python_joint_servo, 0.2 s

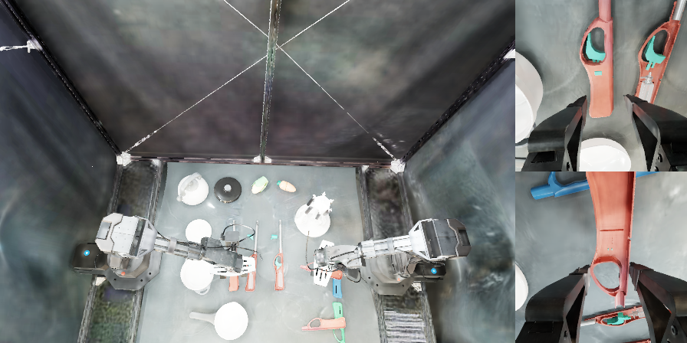R joints 3 -5 44 0 51 -162, -16 -202 53, -1 -2 -100, -97 26 0, 38. L joints -5 12 22 0 56 -99, -41 95 57, -2 -2 -100, 8 -100 2, 38. Camera -206 45 1264, 42 -2 -91, 2 -100 3
right.servo_j([0.051, -0.084, 0.776, -0.002, 0.897, -2.824])
right.gripper.move(0.038)
left.servo_j([-0.096, 0.215, 0.384, -0.001, 0.969, -1.734])
left.gripper.move(0.038)

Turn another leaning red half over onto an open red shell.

right.servo_j([0.035, -0.204, 0.797, -0.001, 0.740, -2.632])
right.gripper.move(0.031)
left.servo_j([-0.083, 0.045, 0.537, -0.034, 0.733, -1.694])
